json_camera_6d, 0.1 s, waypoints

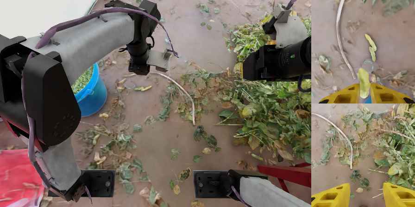R 248 -78 356, -2 0 100, 100 -2 2, 37. L -47 -132 555, 5 22 97, -9 97 -22, 11. Camera 648, 0 -35 -93
{"right": {"position": [0.248, -0.078, 0.356], "rotation": [-0.020, -1.000, -0.005, 1.000, -0.021, 0.017], "gripper": 0.037}, "left": {"position": [-0.047, -0.132, 0.555], "rotation": [0.994, 0.081, -0.067, -0.094, 0.971, -0.220], "gripper": 0.011}}

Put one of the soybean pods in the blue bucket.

{"right": {"position": [0.248, -0.078, 0.357], "rotation": [-0.020, -1.000, -0.013, 1.000, -0.021, 0.017], "gripper": 0.038}, "left": {"position": [-0.102, -0.133, 0.497], "rotation": [0.999, 0.008, -0.050, -0.018, 0.975, -0.221], "gripper": 0.009}}
